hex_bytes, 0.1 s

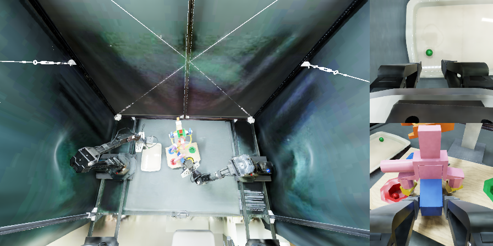R 14 1176 256, -51 47 72, 82 2 57, 26. L -280 1177 372, 26 96 -2, -2 -2 -100, 28. Camera 1240, 2 90 44, 100 -2 0

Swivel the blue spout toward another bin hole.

8058128028247FF7ECFFF80080080080080080085B
